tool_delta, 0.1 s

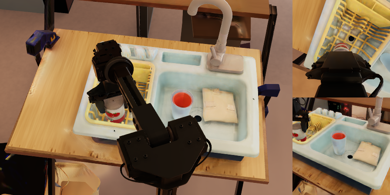R -71 643 439, 0 100 -2, 95 1 31, 44. Camera 744, 0 82 58, 100 0 0

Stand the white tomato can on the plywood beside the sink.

R501498450500502500456
